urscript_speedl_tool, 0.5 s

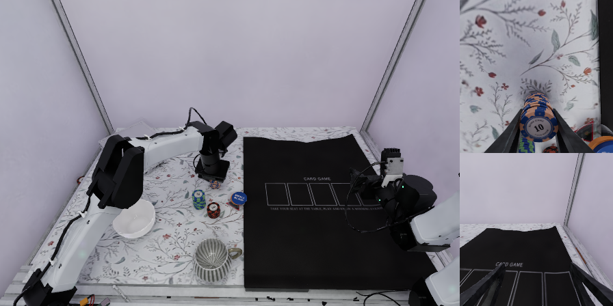R 409 551 522, -4 14 99, 100 2 4, 95. L -62 650 579, 4 98 22, 97 2 -25, 41. Camera 680, -1 67 74, 100 2 0

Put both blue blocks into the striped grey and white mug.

speedl(in_tool([0.000, 0.000, 0.000, 0.00, 0.00, 0.00]), a=5) # right
rq_move(0) # right
speedl(in_tool([0.007, 0.003, -0.085, -0.01, 0.00, 0.04]), a=5) # left
rq_move(179) # left
